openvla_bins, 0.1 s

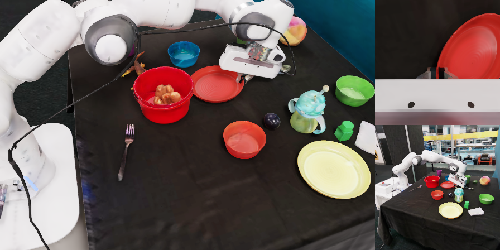R 182 -152 1057, -30 69 66, -94 -12 -31, 4. Camera 704, 0 -68 -73

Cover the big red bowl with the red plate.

128 122 122 127 125 131 0
